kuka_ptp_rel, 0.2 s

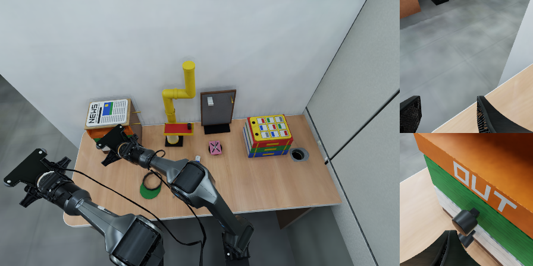R joints 49 121 -91 -12 17 16, 368 296 116, 51 56 -66, 73 -68 -1, 0. L joints 55 69 -56 2 32 -2, 195 454 250, 42 64 -64, 84 -55 1, 53. Camera -118 -34 916, 55 -2 -83, -7 -100 -2

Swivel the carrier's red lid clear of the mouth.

R: PTP_REL {A1 1.58, A2 -3.31, A3 4.48, A4 -4.05, A5 0.05, A6 4.70}
R: GRIP(37.6)
L: GRIP(53.1)
